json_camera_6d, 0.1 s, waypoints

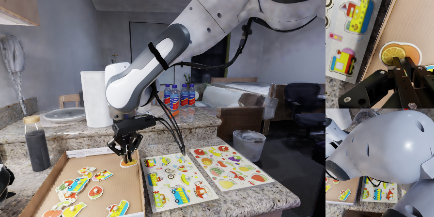R -134 189 597, 2 96 27, -81 17 -56, 12. Camera 413, 0 -97 -25
{"arm": {"position": [-0.134, 0.189, 0.597], "rotation": [0.587, 0.210, -0.781, -0.809, 0.173, -0.562], "gripper": 0.012}}

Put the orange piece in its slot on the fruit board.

{"arm": {"position": [-0.136, 0.190, 0.596], "rotation": [0.592, 0.197, -0.781, -0.806, 0.147, -0.574], "gripper": 0.000}}
